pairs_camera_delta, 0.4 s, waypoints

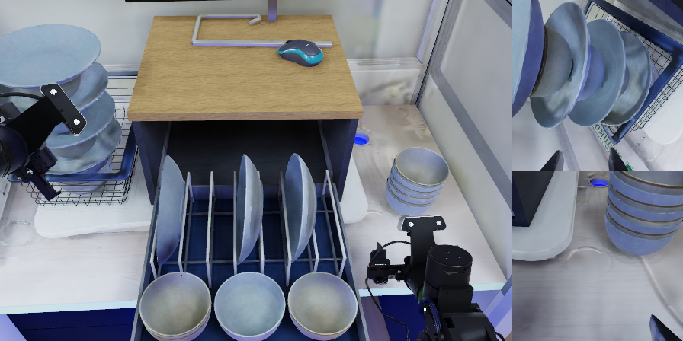R 275 142 848, -4 -37 93, 100 -5 3, 87. L -327 -50 662, -9 -26 96, 53 80 27, 31. Camera 741, 1 -71 -70

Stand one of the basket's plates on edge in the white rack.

L: position x=-19 y=-76 z=-33 rotation rx=-7.0 ry=-7.9 rz=+25.4 grip=-1
